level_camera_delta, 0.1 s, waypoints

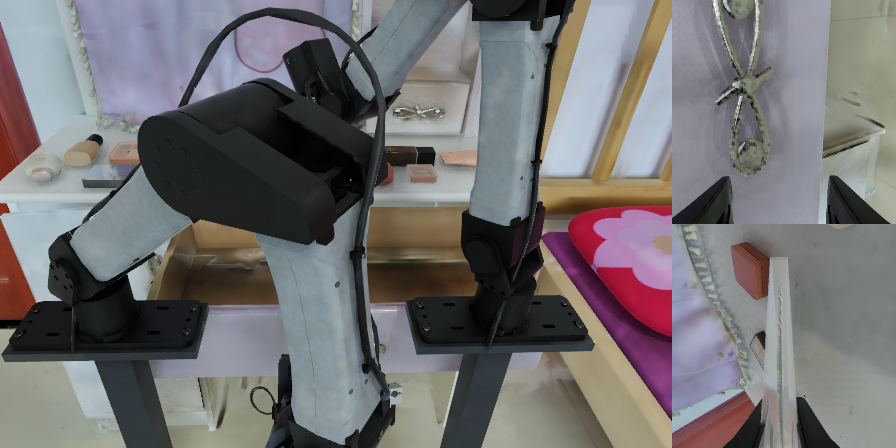R -76 335 772, -41 55 73, 7 81 -58, 13. L -16 499 405, 5 50 87, 2 87 -50, 46. Camera 413, 1 55 84, 100 -3 0

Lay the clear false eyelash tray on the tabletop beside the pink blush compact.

R493508512504499505487 L500500501500499501499
